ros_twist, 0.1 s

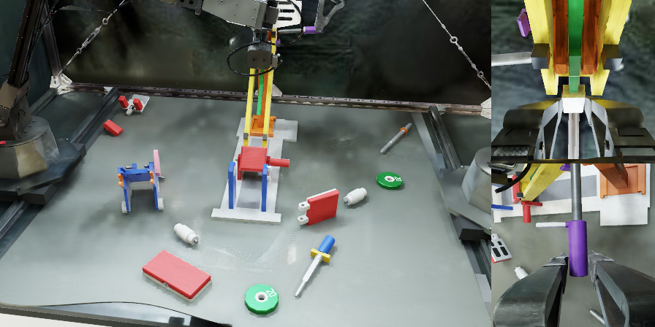R 269 -114 260, -37 44 -82, 91 0 -41, 13. L 299 -1 295, 97 1 -24, -1 100 -1, 21. Camera -745 -87 587, 82 11 -56, 13 -99 0

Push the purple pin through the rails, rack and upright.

right_twist: {linear: {x: 0.005, y: 0.002, z: -0.003}, angular: {x: 0.00, y: 0.00, z: 0.00}}
right_gripper: {position: 0.006}
left_twist: {linear: {x: 0.000, y: 0.000, z: 0.000}, angular: {x: 0.00, y: 0.00, z: 0.00}}
left_gripper: {position: 0.000}
